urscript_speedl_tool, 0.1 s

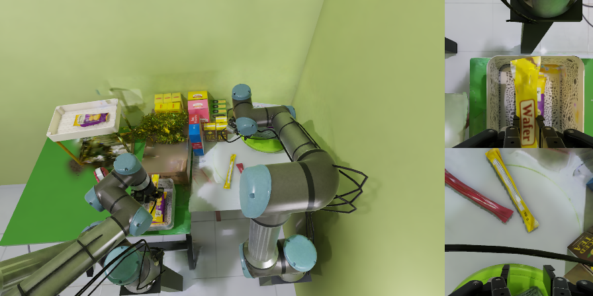R 76 921 698, 6 99 8, -76 -1 65, 44. L -325 944 378, -1 100 0, -100 0 -6, 21. Camera 1098, -2 83 56, 100 2 0

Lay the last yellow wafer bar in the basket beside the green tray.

speedl(in_tool([0.255, 0.009, 0.087, -0.10, -0.09, -1.03]), a=5) # right
rq_move(127) # right
speedl(in_tool([0.000, 0.000, 0.000, 0.00, 0.00, 0.00]), a=5) # left
rq_move(193) # left
